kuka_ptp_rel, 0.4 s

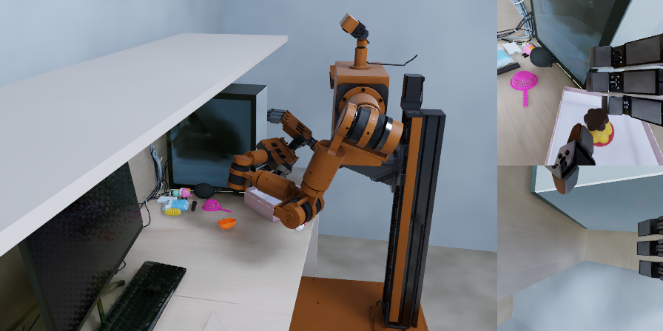R joints 84 -42 -142 -99 -118 86 130, 332 -435 150, 57 0 -82, -51 78 -35, 114, tips -129 -30 147, -226 -162 112, -203 -195 108, -176 -221 95. L joints -110 -101 -63 75 -79 -88 -57, 313 -99 116, 60 -3 -80, 25 -94 22, 23, tips -133 63 126, -137 107 117, -93 115 120, -70 140 109. Camera 139 1766 867, 12 -93 -34, -99 -13 0

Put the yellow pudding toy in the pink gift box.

L: PTP_REL {A1 2.29, A2 1.27, A3 -0.07, A4 -4.70, A5 -0.20, A6 0.86, A7 7.14}
L: GRIP(22.8)
